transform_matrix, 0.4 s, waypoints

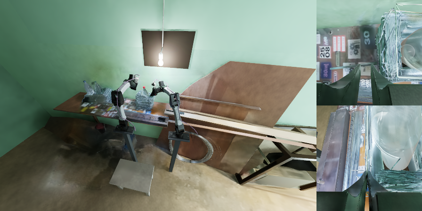R 405 79 240, -3 94 -33, 96 -6 -26, 2. L 439 297 289, 77 5 -63, -9 -98 -19, 16. Camera -632 -168 934, 77 11 -63, 14 -99 0
right matrix: 0.263 0.964 -0.035 0.405 0.330 -0.056 0.942 0.079 0.906 -0.259 -0.333 0.240; gripper: 0.002
left matrix: 0.626 -0.089 0.775 0.439 -0.206 -0.977 0.054 0.297 0.752 -0.193 -0.630 0.289; gripper: 0.016

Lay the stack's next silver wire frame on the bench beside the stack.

right matrix: 0.248 0.969 -0.021 0.401 0.320 -0.061 0.946 0.082 0.914 -0.241 -0.325 0.245; gripper: 0.000
left matrix: 0.603 -0.049 0.796 0.428 -0.178 -0.981 0.074 0.349 0.777 -0.187 -0.601 0.296
